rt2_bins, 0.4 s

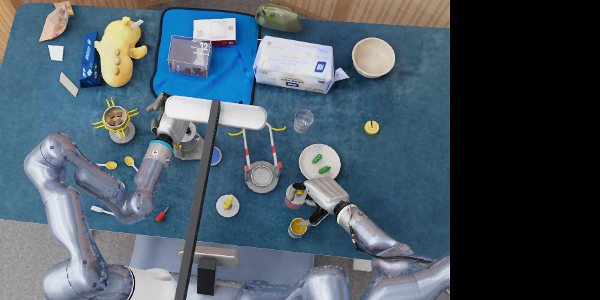R 250 -198 117, -41 66 -63, 89 44 -12, 59, tips -19 89 128, -31 141 139, -27 82 75, -44 82 67, -61 88 57. L 444 174 180, 20 28 -94, 83 -56 1, 26, tips 32 94 113, 58 123 134, 54 83 87, 90 89 99, 80 91 59. Camera -82 -48 1505, 32 3 -95, 11 -99 0

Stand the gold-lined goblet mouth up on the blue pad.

0 116 120 119 111 101 142 99 128 128 128 128 128 128 128 128 128 128 128 128 128 128 128 128 128 128 128 128 128 172 128 128 128 128 128 128 128 128 128 128 128 128 128 128 128
